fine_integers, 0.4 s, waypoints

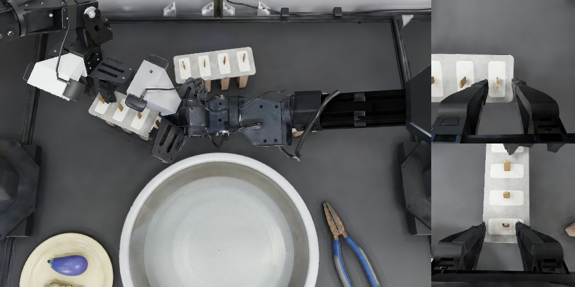R 107 116 117, 24 58 -78, 92 -40 -1, 36. L 166 232 114, -28 12 -95, 40 92 0, 28. Camera -149 3 795, 30 1 -95, 0 -100 -1
10718,11616,11691,-22263,-14489,-7725,3645,16596,23182,11376,-5709,-27771,-957,2797

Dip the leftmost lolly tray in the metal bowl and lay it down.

11186,11601,10812,-22477,-14408,-7662,3600,16271,23021,10933,-5873,-27639,-1086,2662
